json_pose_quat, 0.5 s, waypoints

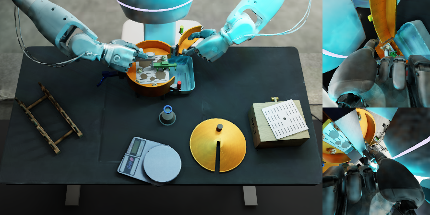R 290 -52 209, -51 50 -70, -74 -67 6, 12, tips -42 -86 195, -41 -107 196, -24 -78 97, -3 -79 92, 16 -86 82. L 224 126 154, -53 -55 -65, 85 -40 -36, 35, tips -46 76 195, -46 122 196, -24 80 99, -4 81 93, 15 86 83. Camera 988 7 1223, -43 1 -91, 2 100 0
{"right": {"position": [0.290, -0.052, 0.209], "rotation": [0.131, -0.839, 0.384, 0.363], "gripper": 0.012, "thumb": [-0.042, -0.086, 0.195], "index": [-0.041, -0.107, 0.196], "middle": [-0.024, -0.078, 0.097], "ring": [-0.003, -0.079, 0.092], "little": [0.016, -0.086, 0.082]}, "left": {"position": [0.224, 0.126, 0.154], "rotation": [0.065, 0.725, 0.546, -0.414], "gripper": 0.035, "thumb": [-0.046, 0.076, 0.195], "index": [-0.046, 0.122, 0.196], "middle": [-0.024, 0.080, 0.099], "ring": [-0.004, 0.081, 0.093], "little": [0.015, 0.086, 0.083]}}

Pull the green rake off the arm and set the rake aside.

{"right": {"position": [0.291, -0.052, 0.209], "rotation": [0.131, -0.838, 0.386, 0.363], "gripper": 0.007}, "left": {"position": [0.290, 0.066, 0.146], "rotation": [0.298, 0.643, 0.628, -0.321], "gripper": 0.033}}
